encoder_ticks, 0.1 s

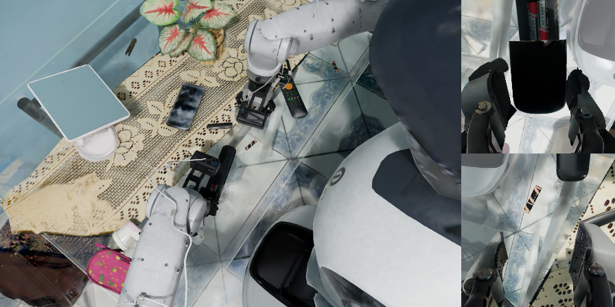R joints -9 -32 2 -101 -26 -56 52, 371 -180 113, -9 38 -92, 97 22 0, 60. L joints 4 -49 14 -104 20 -13 -49, 362 76 74, 5 -34 -94, -99 -17 1, 50. Camera 182 228 947, 21 -32 -92, -85 -53 0
1951,1681,2067,897,1747,1409,2636,60,2097,1487,2206,862,2280,1897,1495,50

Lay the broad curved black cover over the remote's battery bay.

1951,1681,2067,897,1747,1409,2636,60,2100,1474,2202,863,2271,1923,1487,47
